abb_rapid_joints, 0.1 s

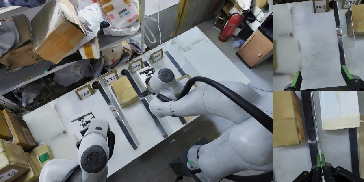R joints 3 -6 4 -155 -1 162 13, 465 -254 131, 23 2 -97, -7 -100 -3, 3. L joints -32 -39 2 -158 23 139 -43, 383 125 305, 44 0 -90, 0 -100 0, 88. Camera 151 44 1106, 34 -23 -91, -55 -84 0
T_ROB_R: MoveAbsJ [2.5,-6.1,3.9,-154.6,-0.5,162.2,12.5], vmax, fine, tool0;
T_ROB_R: g_MoveTo 3.5;
T_ROB_L: MoveAbsJ [-32.4,-39.3,2.4,-158.0,22.6,139.5,-43.4], vmax, fine, tool0;
T_ROB_L: g_MoveTo 87.6;

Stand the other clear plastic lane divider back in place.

T_ROB_R: MoveAbsJ [2.2,-3.7,4.1,-154.9,-1.7,165.3,13.4], vmax, fine, tool0;
T_ROB_R: g_MoveTo 0.0;
T_ROB_L: MoveAbsJ [-32.4,-39.4,2.5,-158.0,22.6,139.4,-43.3], vmax, fine, tool0;
